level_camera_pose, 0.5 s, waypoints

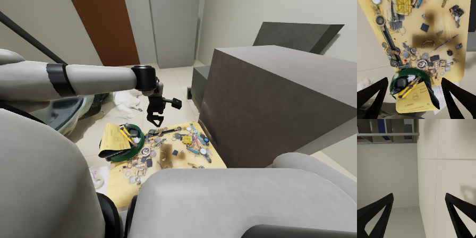R 512 751 -312, 1 11 -99, 1 99 11, 89. L -92 353 348, 1 100 -2, 0 -2 -100, 89. Base. Camera 629, 0 71 70, 100 -1 0
R628688172501511401501599511089 L477588337501600498500498400089 B500500500

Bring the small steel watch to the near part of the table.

B510503498
